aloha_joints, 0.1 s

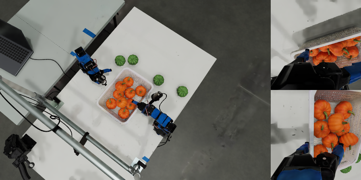R joints -1 -41 19 92 3, -11 -148 162, -2 35 -94, -6 94 35, 59. L joints 15 -31 10 89 90, -39 143 164, -10 -37 -92, 95 -32 2, 96. Camera -167 -240 1282, 19 16 -97, 64 -77 0
[0.254, -0.539, 0.174, 1.560, 1.562, 0.87, -0.010, -0.716, 0.339, 1.603, 0.055, 0.53]

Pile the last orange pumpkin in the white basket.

[0.257, -0.577, 0.186, 1.569, 1.559, 0.87, -0.010, -0.716, 0.337, 1.603, 0.055, 0.54]
